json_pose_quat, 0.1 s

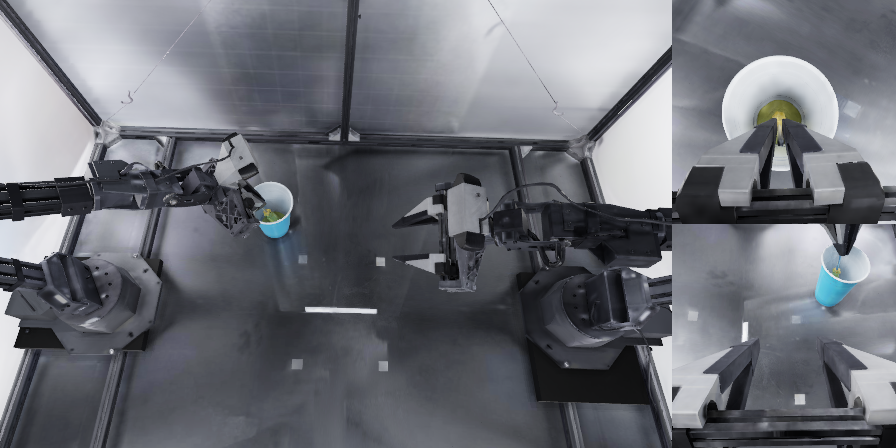R 50 -81 275, 10 81 -58, 99 -1 16, 43. L 182 166 134, 31 -52 -80, -86 -52 0, 3. Camera -185 23 839, 42 -1 -91, 3 -100 2
{"right": {"position": [0.050, -0.081, 0.275], "rotation": [0.270, -0.604, -0.651, -0.372], "gripper": 0.043}, "left": {"position": [0.182, 0.166, 0.134], "rotation": [0.155, 0.826, -0.466, 0.278], "gripper": 0.003}}

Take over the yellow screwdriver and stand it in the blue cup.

{"right": {"gripper": 0.044}, "left": {"position": [0.181, 0.168, 0.131], "rotation": [0.153, 0.828, -0.465, 0.273], "gripper": 0.000}}
